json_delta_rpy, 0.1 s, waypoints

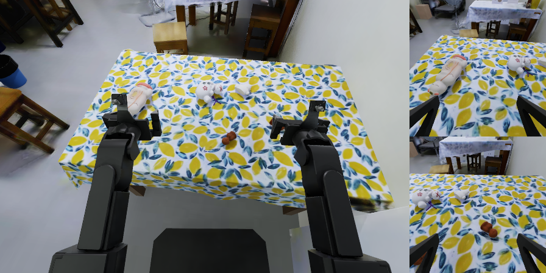R 552 -235 200, 93 -2 -37, -3 -100 -3, 99. L 559 222 213, 93 -1 -36, 0 -100 2, 99. Base. Camera 219 24 646, 52 1 -86, 1 -100 0

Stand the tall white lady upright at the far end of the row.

{"right": {"position": {"x": 0.0, "y": 0.0, "z": -0.2}}, "base": {"forward": 19.9, "left": 4.8, "turn_left": 0.3}}
